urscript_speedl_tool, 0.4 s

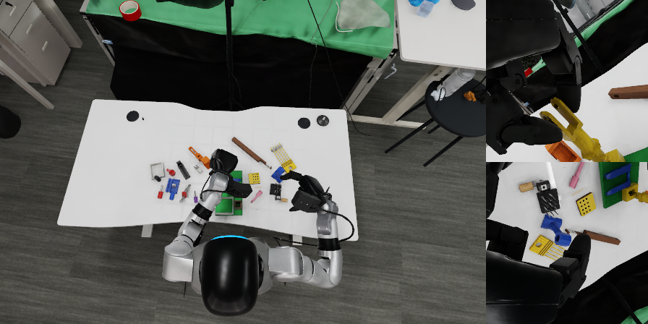R 146 912 229, -70 70 -11, -25 -9 96, 93, tips -4 29 133, -7 141 128, -42 45 65. L -82 973 352, -39 88 28, -54 3 -84, 19, tips 15 -72 125, 13 -98 130, -36 -43 60. Camera 1091, 0 93 36, 100 0 0

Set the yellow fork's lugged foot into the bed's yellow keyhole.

speedl(in_tool([0.000, 0.000, 0.000, 0.00, 0.00, 0.00]), a=5) # right
rq_move(8) # right
set_thumb([0.000, 0.000, 0.000]) # right
set_index([0.000, 0.000, 0.000]) # right
set_middle([0.000, 0.000, 0.000]) # right
speedl(in_tool([0.000, 0.004, 0.015, 0.01, -0.02, 0.02]), a=5) # left
rq_move(255) # left
set_thumb([0.000, 0.000, 0.000]) # left
set_index([0.000, 0.000, 0.000]) # left
set_middle([0.000, 0.000, 0.000]) # left
